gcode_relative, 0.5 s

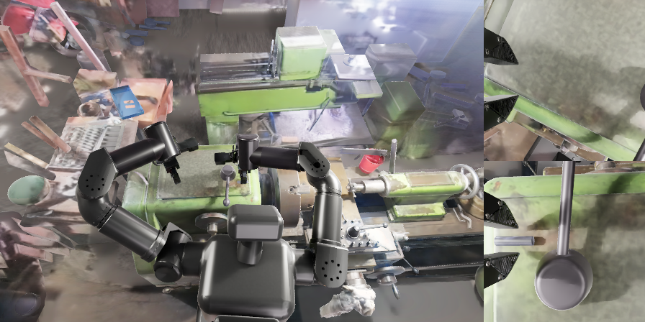R 453 39 40, 1 0 -100, 99 14 1, 30. L 385 337 117, 0 0 -100, -84 -55 0, 39. Camera -200 23 1154, 56 2 -83, 7 -100 2

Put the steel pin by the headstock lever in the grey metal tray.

T1 G91 G1 X0.8 Y-0.4 Z-13.2 A0.1 B0.2 C0.2 S22.9
T2 G91 G1 X0.0 Y0.0 Z0.0 A0.0 B0.0 C0.0 S40.2
